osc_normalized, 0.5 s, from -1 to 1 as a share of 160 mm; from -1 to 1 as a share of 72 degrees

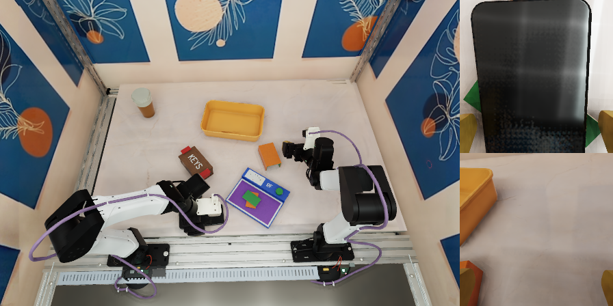R 385 -273 74, 87 19 -45, 14 -98 -15, 93. L 124 104 22, 4 -27 -96, -99 -10 -1, 92. Camera -172 -12 961, 51 0 -86, -2 -100 -2

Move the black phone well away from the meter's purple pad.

[0.000, 0.000, 0.000, 0.000, 0.000, 0.000, -1.00, -0.006, 0.005, -0.025, 0.000, 0.000, 0.000, -0.85]
